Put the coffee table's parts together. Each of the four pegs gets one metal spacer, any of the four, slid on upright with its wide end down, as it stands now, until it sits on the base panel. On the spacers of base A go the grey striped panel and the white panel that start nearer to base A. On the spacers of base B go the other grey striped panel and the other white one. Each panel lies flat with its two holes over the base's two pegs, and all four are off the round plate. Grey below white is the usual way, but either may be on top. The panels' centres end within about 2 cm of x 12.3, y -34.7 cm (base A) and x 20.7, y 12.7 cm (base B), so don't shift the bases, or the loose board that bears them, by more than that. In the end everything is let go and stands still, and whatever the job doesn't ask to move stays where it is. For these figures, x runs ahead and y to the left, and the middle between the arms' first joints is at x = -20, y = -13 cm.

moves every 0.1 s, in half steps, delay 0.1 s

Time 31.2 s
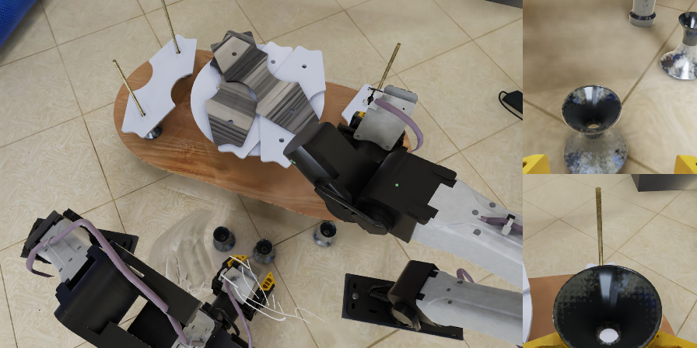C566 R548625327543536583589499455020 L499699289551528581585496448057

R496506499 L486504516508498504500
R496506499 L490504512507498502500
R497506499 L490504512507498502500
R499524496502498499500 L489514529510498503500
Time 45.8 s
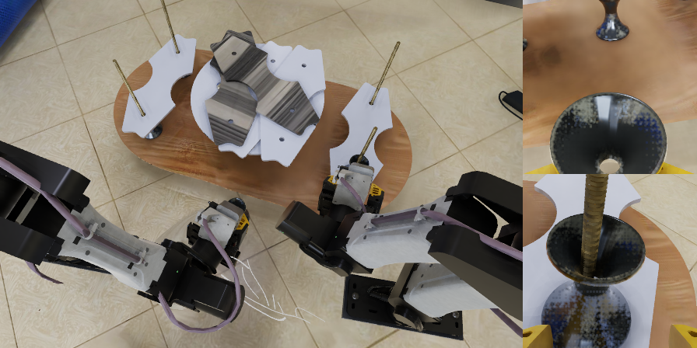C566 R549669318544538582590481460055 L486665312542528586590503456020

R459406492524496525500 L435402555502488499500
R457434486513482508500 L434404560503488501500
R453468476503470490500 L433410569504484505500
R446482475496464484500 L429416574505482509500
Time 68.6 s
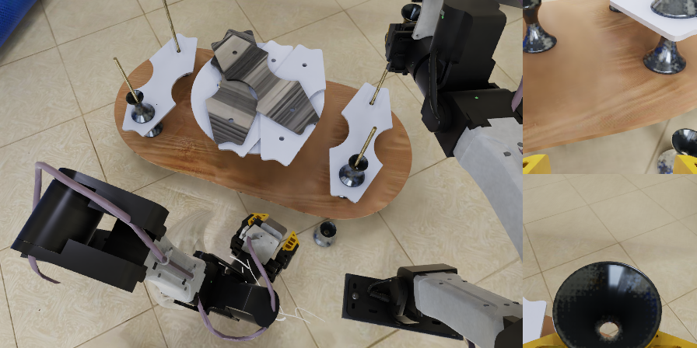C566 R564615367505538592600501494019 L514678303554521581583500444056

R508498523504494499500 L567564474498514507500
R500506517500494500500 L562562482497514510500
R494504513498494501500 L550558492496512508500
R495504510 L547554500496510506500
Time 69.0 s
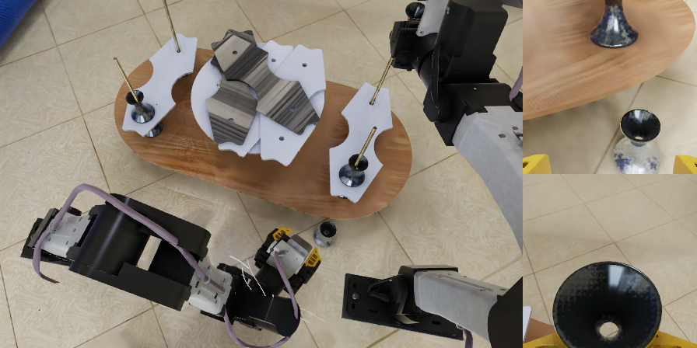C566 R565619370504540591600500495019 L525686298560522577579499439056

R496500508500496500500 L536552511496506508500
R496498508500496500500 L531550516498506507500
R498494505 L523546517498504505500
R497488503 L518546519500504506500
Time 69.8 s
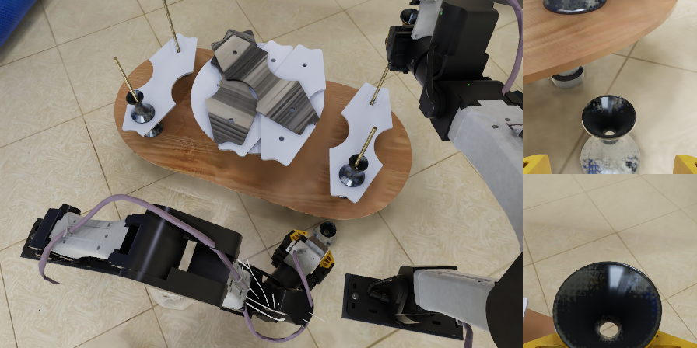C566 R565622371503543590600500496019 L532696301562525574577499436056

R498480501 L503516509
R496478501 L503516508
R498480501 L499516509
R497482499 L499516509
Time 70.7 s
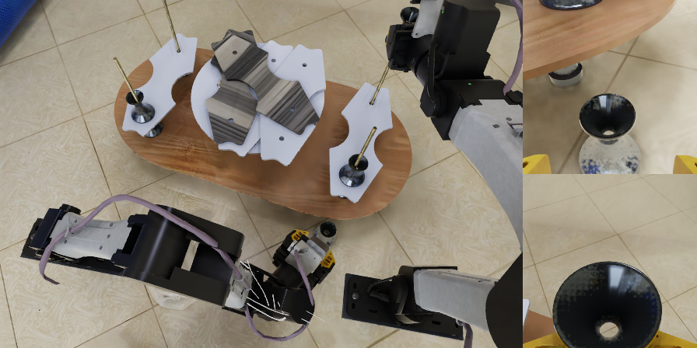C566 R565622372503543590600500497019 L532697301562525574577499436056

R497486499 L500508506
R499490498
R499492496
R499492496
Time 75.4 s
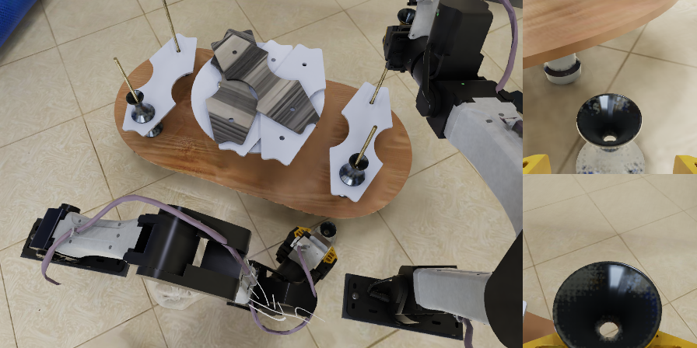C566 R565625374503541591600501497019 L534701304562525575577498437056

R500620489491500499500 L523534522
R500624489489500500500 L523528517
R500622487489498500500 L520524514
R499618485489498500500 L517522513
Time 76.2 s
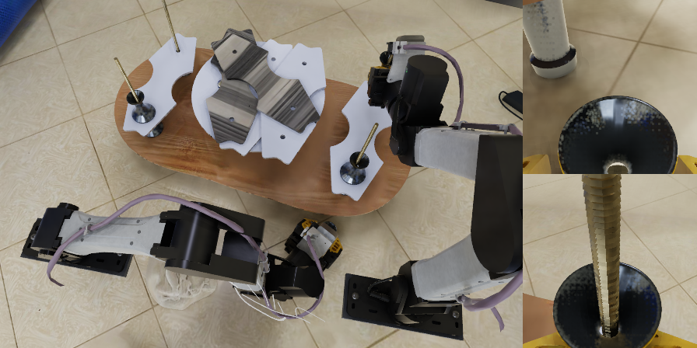C566 R565654375503542591600501496019 L539709311561526575577500436056

R500560481494498500500 L503500497
R499556479491498499500
R498558477491498499500
R499550479494498500500
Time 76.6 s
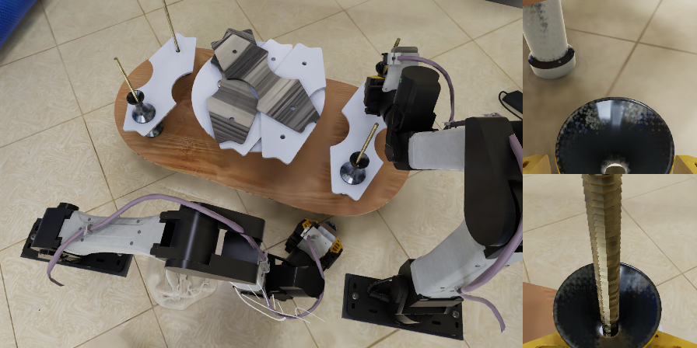C566 R565658375503542591600501496019 L539709311562526574577500436056

R498550477491498499500
R498548477491498499500
R499542479494498500500
R499544479493498498500
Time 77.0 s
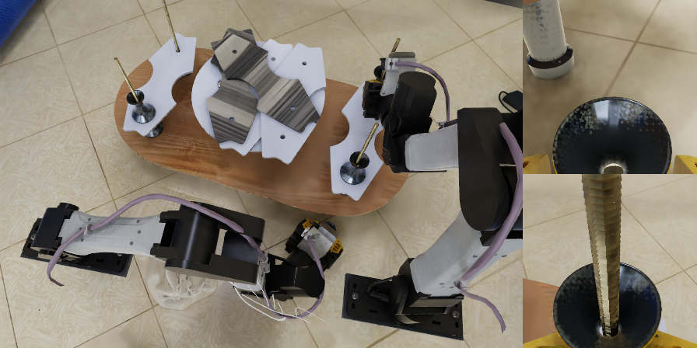C566 R565662375503541591600501496019 L540709310562526574577500436056

R498540477493498498500
R498538477493498498500
R498538477494498500500
R500538477493498498500
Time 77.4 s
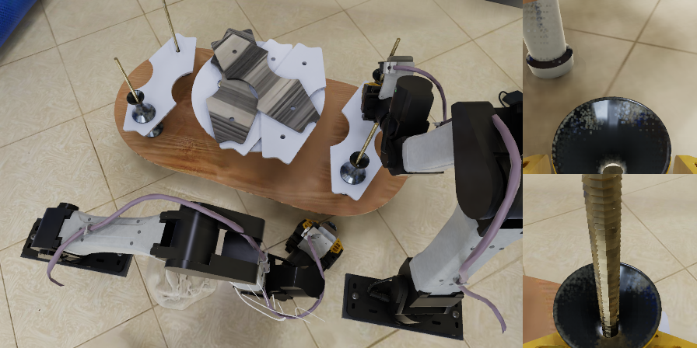C566 R565665375503541591600501496019 L540709310562526574577500436056

R498534477491498499500
R498528477493498498500
R498524477494498500500
R498524477493498498500
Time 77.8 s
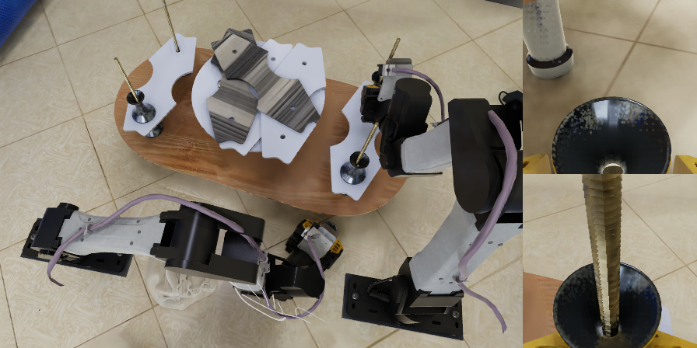C566 R565666375503542591600501496019 L540709310562526574577500436056

R498524477493498498500
R498524477493498498500
R498524477493498498500
R498524477494498500500
R498518484
R500514487
R500516487
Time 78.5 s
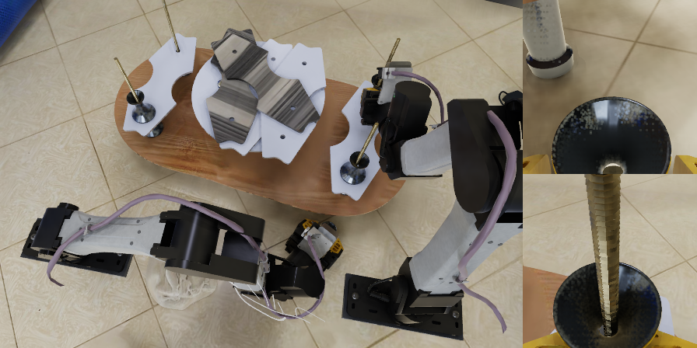C566 R565667374503542591600501496019 L540709310562526574577500436056

R500516487
R500516487
R500516487
R500516487
R500516487
R498516490
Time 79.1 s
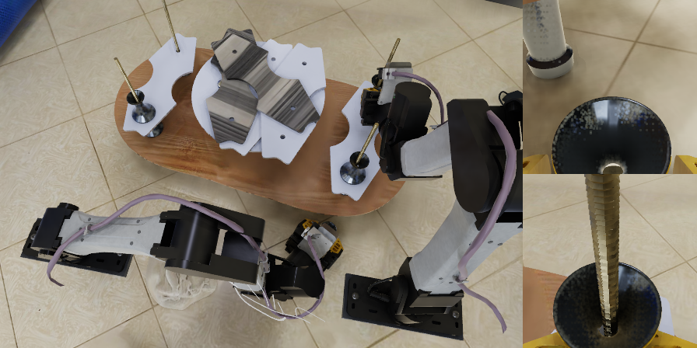C566 R565667374503542591600501496019 L540709310562526574577500436056

R498514490
R499512492
R499512492
R499516492
R499520492
R499520492
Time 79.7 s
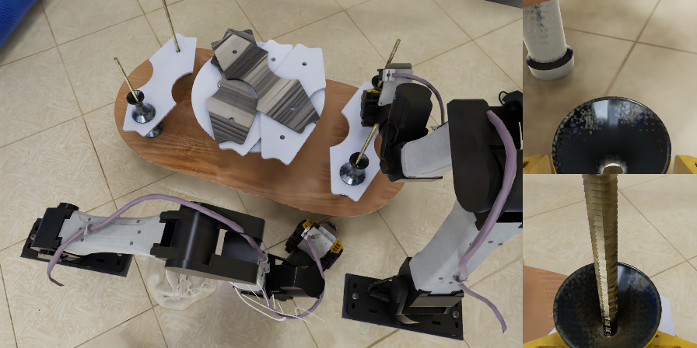C566 R565667373503542591600501497019 L540709310562526574577500436056

R500518494493500498500
R498514494
R498512494
R500512494
R498512494
R498512494
R498512494
R498512494
R498512494
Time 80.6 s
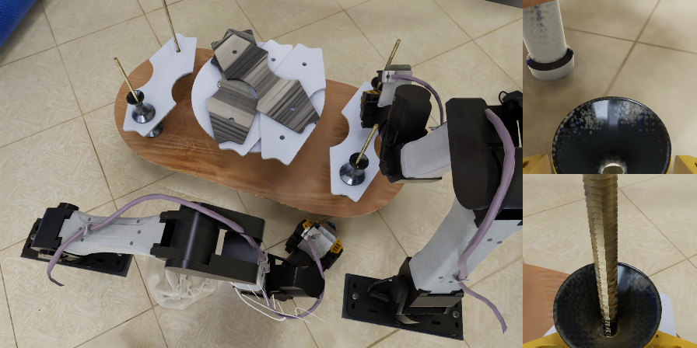C566 R565668373503543590600501497019 L540709310562526574577500436056

R501510496
R501508496
R501506497
R499506498
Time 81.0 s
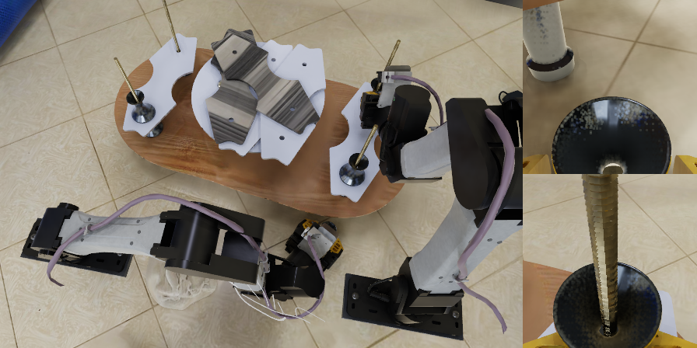C566 R565669373503543590600501497019 L540709310562526574577500436056

R499506498
R499504498
R501504497
R501504497500500500538 L500500500500500500495
R499504498500500500538 L500500500500500500495
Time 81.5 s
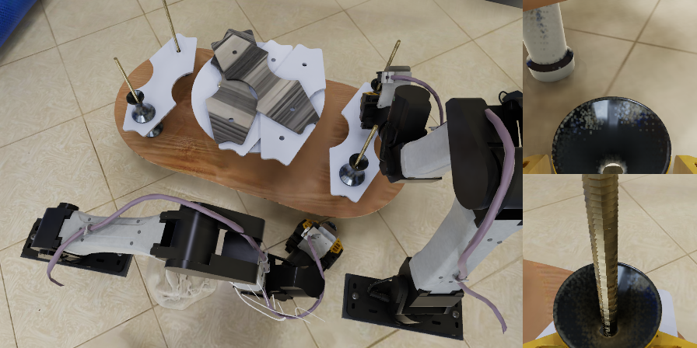C566 R565670371503545589600501497038 L540709310562526574577500436054

R499494504502500499518 L500500500500500500492
R498482513506500500500 L500500500500500500492
R499480515508500499500 L498500501500500500492
R499478515508500499500 L500500500500500500492
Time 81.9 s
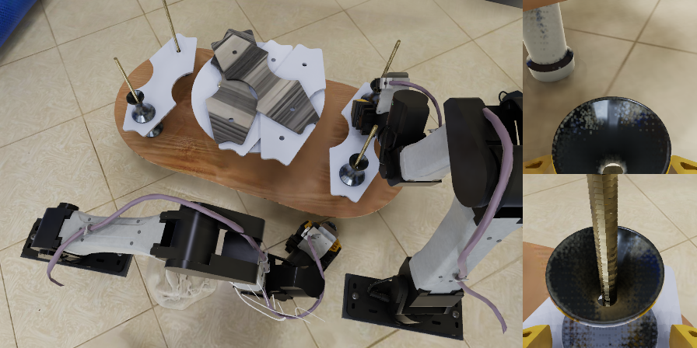C566 R565672370503547588600501497056 L540709310562526574577500436044

R499478515508500499500 L500500500500500500492
R499476515508500499500 L500500500500500500492
R499476515508500499500 L500500500500500500492
R499476515508500499500 L500500500500500500492
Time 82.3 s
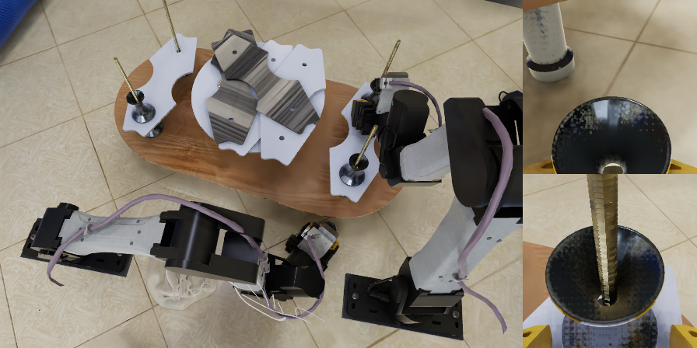C566 R565673370503548588600501497056 L540709310562526574577500436030

R499476515508500499500 L500500500500500500492
R499476515508500499500 L500500500500500500492
R501476515508500499500 L500500500500500500492
R501476515508500499500 L500500500500500500492
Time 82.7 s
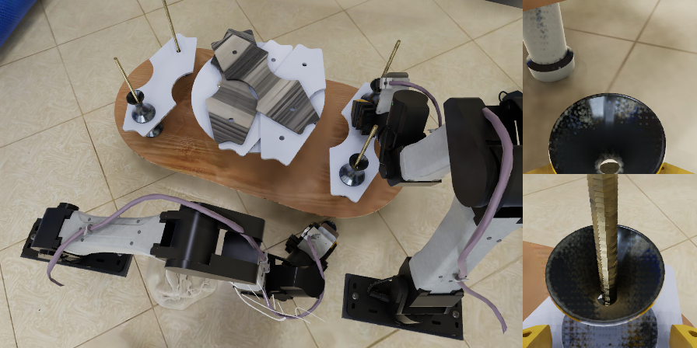C566 R565673370503548588600501497056 L540709310562526574577500436021

R501478515508500499500 L500500500500500500495
R501478515508500499500 L500500500500500500495
R501478515508500499500 L500500500500500500506
R501478515509500501500
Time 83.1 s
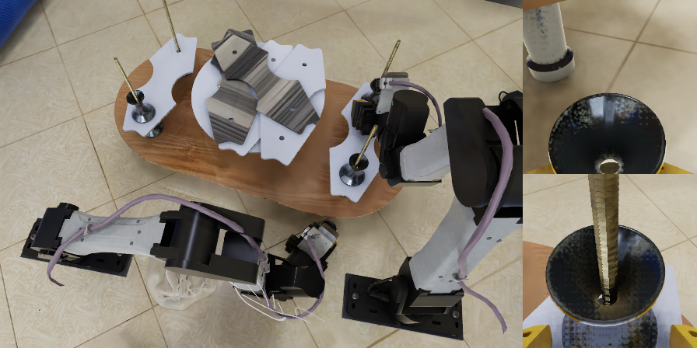C566 R565673370503548588600501497056 L540709310562526574577500436020

R499478515509500501500
R500482513
R500484511
R500484511
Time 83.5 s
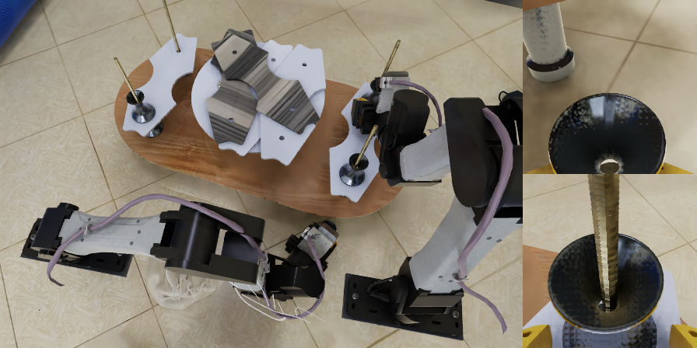C566 R565672371503546589600501497056 L540709310562526574577500436020

R500484511
R500484511
R500484511
R500486511
R500486511
R498490507
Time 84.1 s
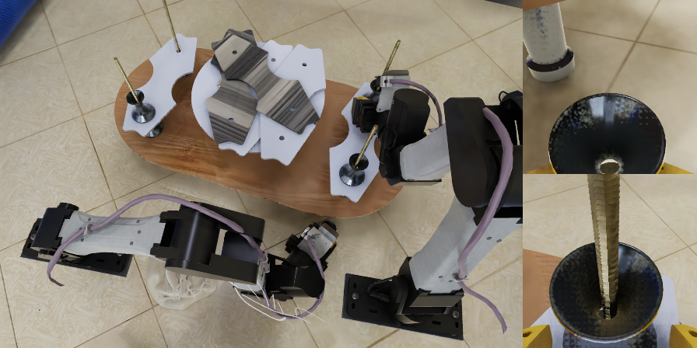C566 R565671371502545589600501497056 L540709310562526574577500436020

R499492504
R499494504
R499494504 L486484486
R499494504 L475470471
R499494504 L457452456
R499494504 L449434440500502500500
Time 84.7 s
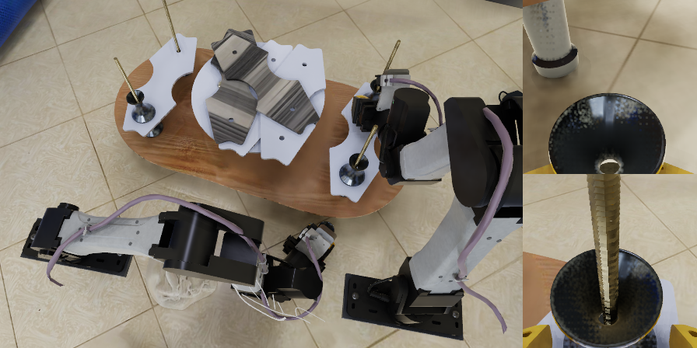C566 R565671372502545589600501497056 L536709308561528574576503435020

R499494504 L452396437499508496500
R499496503 L456366442497510492500
L469342467497510491500
L477334485497510491500
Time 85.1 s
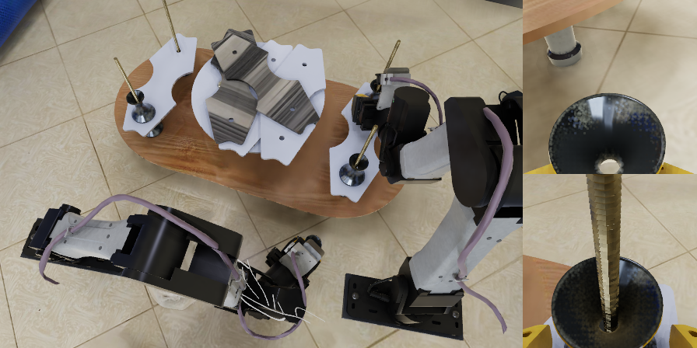C566 R565670372502544590600501497056 L528694298566530569571505430020

L483340511495512493500
L487346524497516497500
R499488475 L490358542497518499500
R501478449 L491364558497518499500
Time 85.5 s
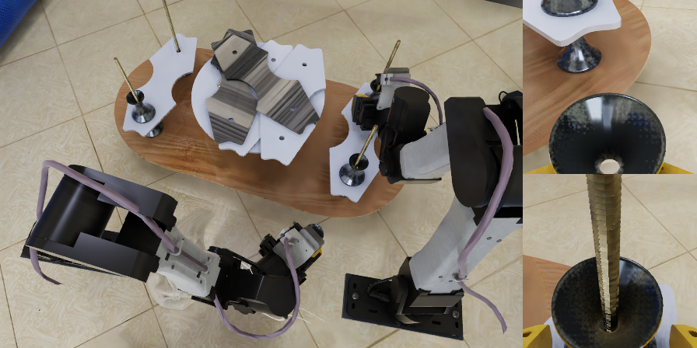C566 R565669372502544590600501497056 L526669300571529564567501425020

R500450441 L486372569500520500500
R501436444 L483378570500522500500
R502434465493502515500 L476388575502522499500
R505442479493506532500 L468396577502522499500
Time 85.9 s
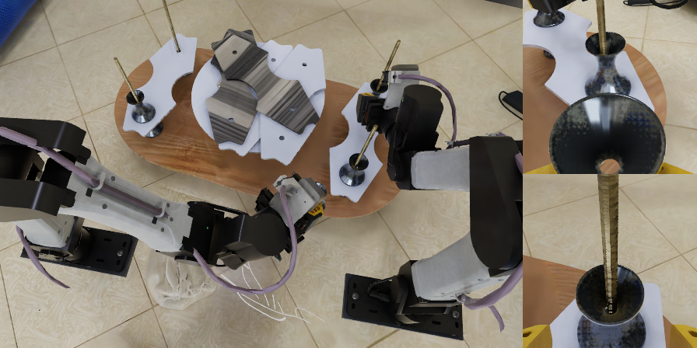C566 R565658364502545589600502497056 L525649314575528560562499422020

R502456493487508545500 L458410583503520501500
R496452499487510552500 L450420586503518501500
R485450501483512553520 L442430587501516502500
R480452499480514550520 L438436586501514502500
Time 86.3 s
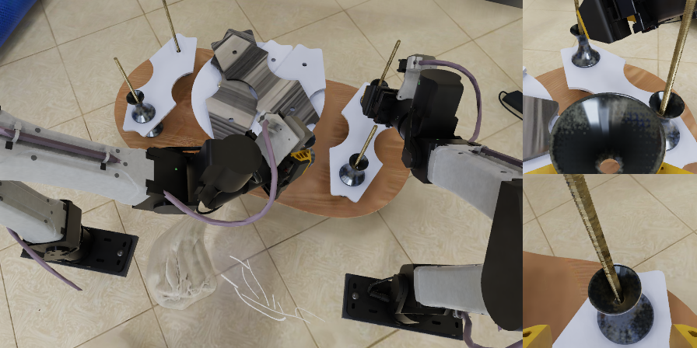C566 R564653362495556583597523491066 L517635332576529558560501420020

R471450496474514546510 L435438585502512499500
R459448493470512541500 L437432584501510497500
R435444496469500526500 L434428583502508495500
R410442498469488515500 L437418584503508490500
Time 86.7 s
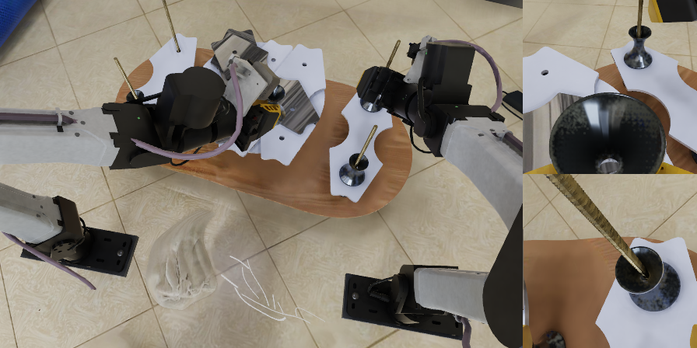C566 R558646359488570570590537478076 L504631350573535559563502422020

R400454511475474501500 L435414585504506488500
R402474518475468490500 L432418584505506490500
R407494521481462481500 L429422581507506491500
R413498523487458475500 L426422578507506491500
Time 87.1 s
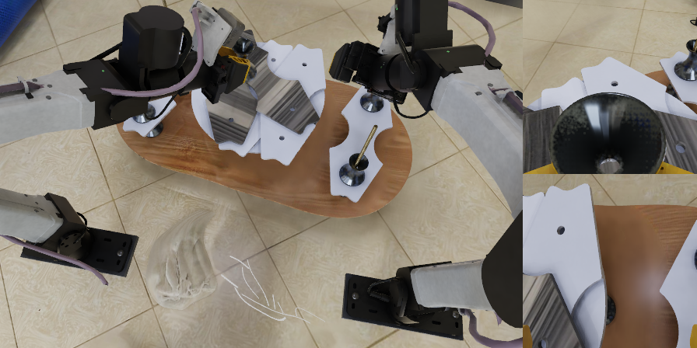C566 R544638360479579558593535486076 L492624366570534562566500425020

R418498525492454471500 L426424578509508490500
R420500527495452470500 L424430578507508491500
R425504529499452468500 L424444578506510494500
R425506529501450468500 L424454578506512494500
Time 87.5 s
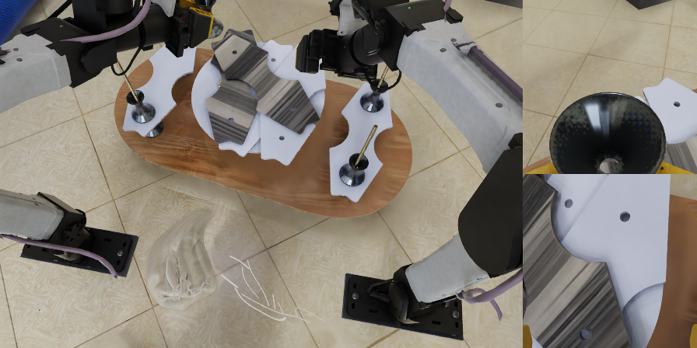C566 R528635365474585547597524511076 L475614386568531566570499429020

R425510529503450467500 L427458575510514492500
R425512529505450466500 L428460573510514492500
R429518528506452468500 L437466561512516493500
R436520527506454470500 L443470555515518495500
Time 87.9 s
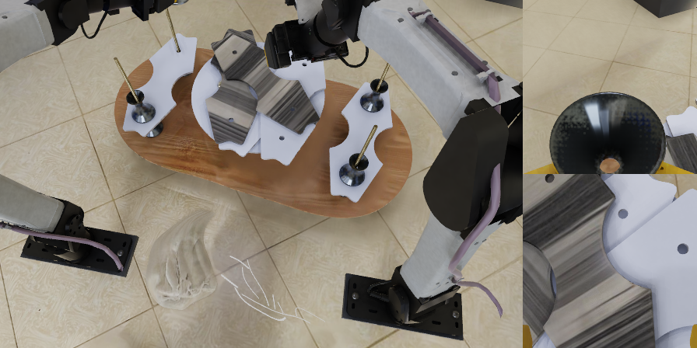C566 R515633371473587542592511536076 L460611402568528567570498429020

R445528524505458473500 L456480543516520498500
R451532522506462475500 L466484540517520500500
R459540517502470476500 L475490530517518500500
R466546512498474477500 L480494526517516500500
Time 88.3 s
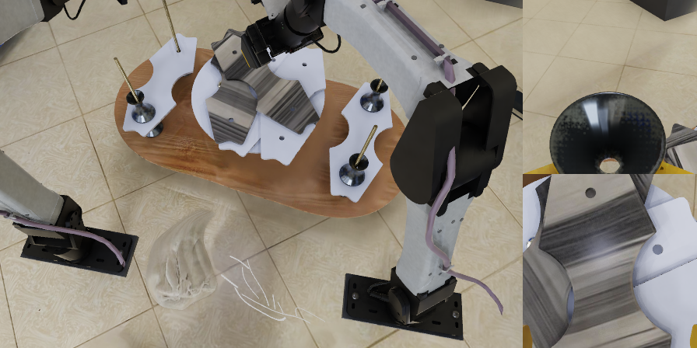C566 R507634375473588540585502552076 L453613410571526565567501426020

R481552507496484482500 L489502517511514500500
R491554505495490485500 L497508510504510501500
R498552501493494488500 L501506504502508499500
R498552501491496488500 L501504504501506497500
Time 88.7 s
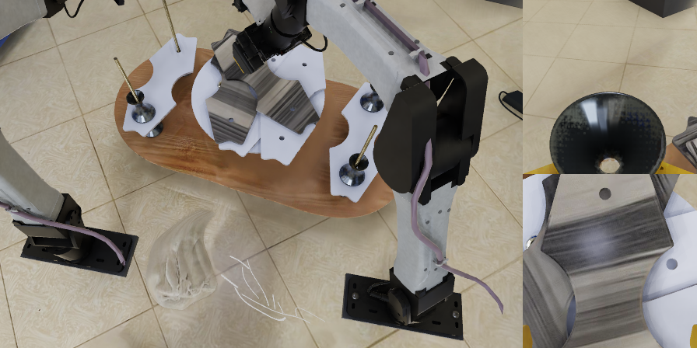C566 R504639377476590537581498559076 L451618413574526562564502423020

R498544501492498490500 L499500504501506497500
R498536501495498491500 L499500504501504497500
R497526499497498492500 L498492501
R499520498497498492500 L497484499
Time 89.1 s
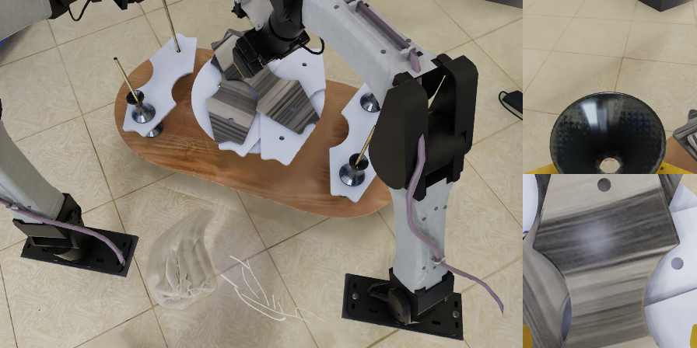C566 R504642377477591535580498559076 L451621414574527561563501423020

R499522498497498492500 L497482499504504499500
R499522498497498492500 L497482499504504499500
R499522498497498492500 L497482499504504499500
R497522499497498492500 L499482496503504497500
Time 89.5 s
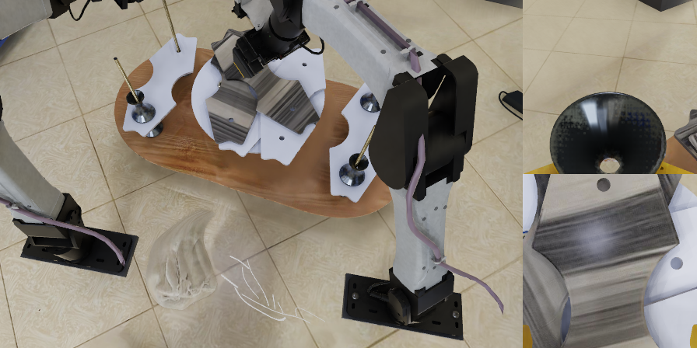C566 R504642377477591535580498559076 L451621414574527561563501423020

R497522499497498492500 L499484496
R497520499498498494500 L499484496
R499516498498498494500 L499484496
R499514498 L497484497
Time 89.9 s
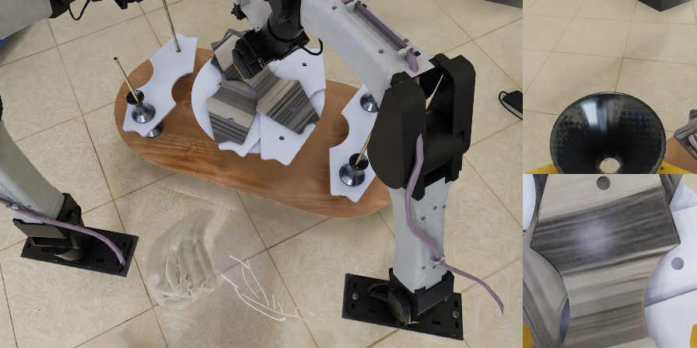C566 R504643377478591535580497560076 L451621414574527561563501423020

R499516498 L497484497
R499514498 L497484499
R499516498 L499484498
R499514498 L499486498
